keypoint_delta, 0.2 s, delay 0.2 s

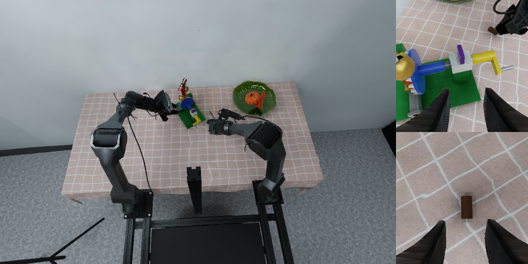R 111 960 526, 22 87 45, 89 1 -45, 36. L -127 848 564, 74 64 22, 29 0 -96, 29. Camera 1011, -2 89 46, 100 2 0

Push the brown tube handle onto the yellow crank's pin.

R503512505496501502505500498 L500500500501500496499500504
